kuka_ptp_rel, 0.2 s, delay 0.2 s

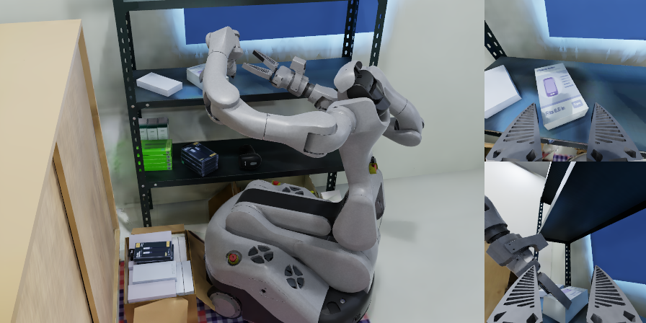R joints -122 -16 18 -164 22 0 -7, 429 -261 925, 93 5 37, 5 -100 0, 118. L joints -28 17 72 -88 -126 59 40, 557 -224 840, 43 -58 -69, -80 -60 0, 119. Camera -219 1467 1710, 30 -77 -56, -93 -37 0

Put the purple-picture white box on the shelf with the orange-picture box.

R: GRIP(120.0)
L: PTP_REL {A1 -1.25, A2 2.28, A3 -0.80, A4 -2.25, A5 -3.71, A6 0.63, A7 2.16}
L: GRIP(120.0)
